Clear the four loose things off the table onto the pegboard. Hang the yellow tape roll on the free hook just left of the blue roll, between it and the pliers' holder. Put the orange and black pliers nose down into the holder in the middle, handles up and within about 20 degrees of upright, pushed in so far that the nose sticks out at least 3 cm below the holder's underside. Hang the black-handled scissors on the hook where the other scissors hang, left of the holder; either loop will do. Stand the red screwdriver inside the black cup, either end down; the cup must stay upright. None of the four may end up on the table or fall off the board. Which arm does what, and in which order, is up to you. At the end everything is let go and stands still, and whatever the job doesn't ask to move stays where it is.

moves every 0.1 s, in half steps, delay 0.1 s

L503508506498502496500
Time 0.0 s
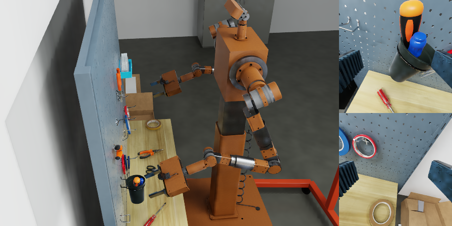C534 R476792739407535490479472594089e619774773 L480795538408538487476472593088e622787564

R496494502 L505516513497504490500
R496494502 L506518515495504487500
R498496500 L506518515495504487500
R498496500 L506520517497504488500
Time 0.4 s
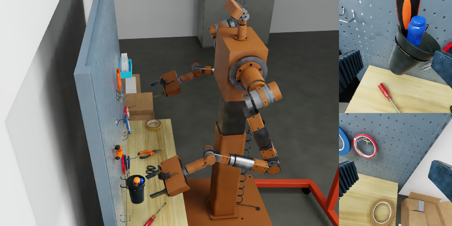C534 R476792739407535490479472594089e619774773 L481799542412547489476476594088e620787564

R496496500 L506518517495504489500
L506518517495504487500
L506518517497504488500
L504516515495504489500
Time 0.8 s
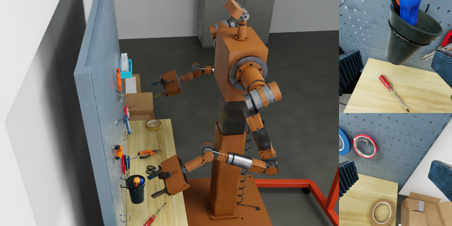C534 R476792739407535490479472594089e619774773 L482803545416554491477480595088e618788563

L506520515495504487500
L506520517497504488500
L504518517495504487500
L506518517495506487500
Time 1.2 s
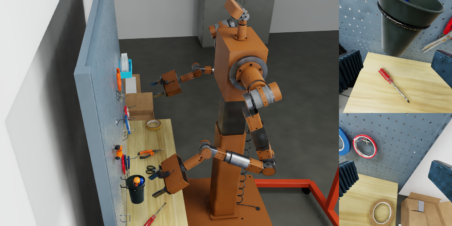C534 R476792739407535490480472594089e619774773 L484807549421561492479486597088e615789563

L504518517497506490500
L506518515496506485500
L506518515494506481500
L501508508495502489500
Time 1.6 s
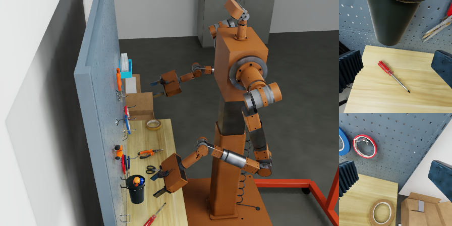C534 R476792739407535490480472594089e619774773 L485811553429570493482491598088e610790562

L499506506494506483500
L503512508491510471500
L495500506496506485500
L496500504495506487500
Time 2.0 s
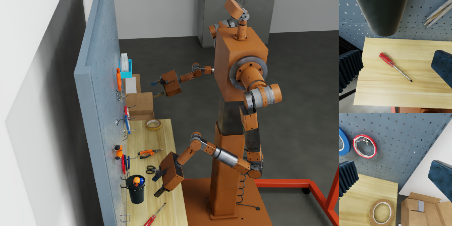C534 R476792739407535490480472594089e619774773 L486813554440579493486498599088e600791561

L504510504492508479500
L498502504494506481500
L500504504494506481500
L499504506494508481500
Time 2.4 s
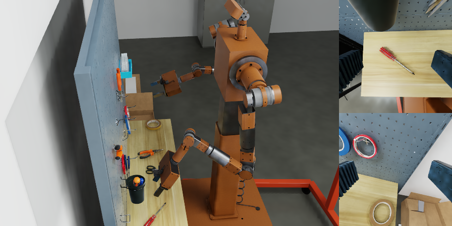C534 R476792739407535490480472594089e619774773 L487815555453588492493505600088e588790559

L499506506494508481500
L498502502497504490500
hold
hold
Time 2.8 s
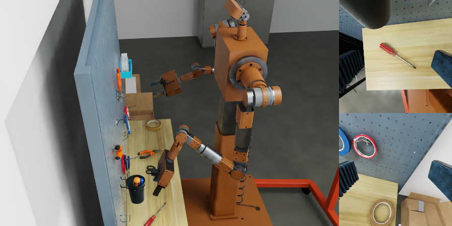C534 R476792739407535490480472594089e619774773 L487815556461592491497508600088e581790558

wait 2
L495506508e500500504
L486520533502500498500e492500513
L477538564507500495500e483498522
L469552593509502493500e474496531
